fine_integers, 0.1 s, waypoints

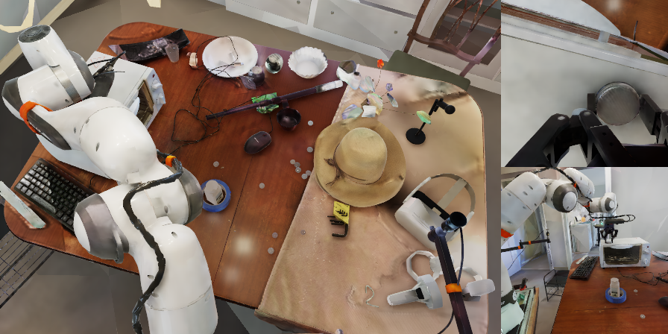R 653 376 216, -4 1 -100, -99 13 4, 44. Camera 49 -91 1114, 46 -1 -89, -1 -100 0
65278,37628,21624,20588,-23440,-581,4354

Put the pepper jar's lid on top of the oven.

65946,38268,21522,20662,-23691,63,315
